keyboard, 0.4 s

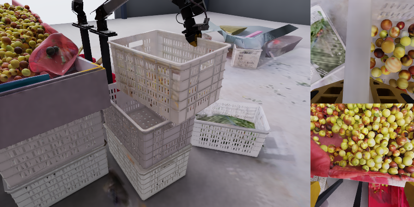R -736 -23 1350, -33 88 -34, -71 1 70, 94. L 229 288 1083, 35 85 -38, -71 -3 -70, 14. Camera 405, 1 53 85, 100 -2 0

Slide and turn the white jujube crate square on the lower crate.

L> d2 r2 s1 l1 x14
